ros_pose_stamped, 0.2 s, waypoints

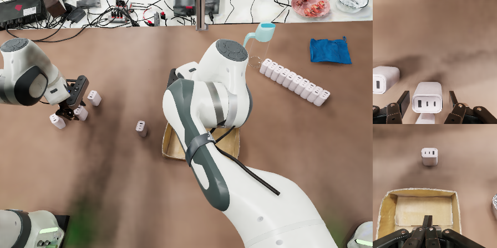R 358 58 135, 5 34 -94, 99 -14 0, 0. L 445 490 43, 0 0 -100, -99 15 0, 64. Camera 7 0 782, 46 7 -89, 4 -100 -5
right_pose: {position: {x: 0.3583, y: 0.0577, z: 0.1349}, orientation: {x: -0.743, y: -0.647, z: -0.132, w: 0.112}}
right_gripper: {position: 0.0000}
left_pose: {position: {x: 0.4448, y: 0.4901, z: 0.0431}, orientation: {x: 0.654, y: -0.757, z: 0.001, w: 0.001}}
left_gripper: {position: 0.0639}

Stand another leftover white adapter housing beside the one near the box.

left_pose: {position: {x: 0.4452, y: 0.4895, z: 0.0430}, orientation: {x: 0.651, y: -0.759, z: 0.000, w: 0.001}}
left_gripper: {position: 0.0227}
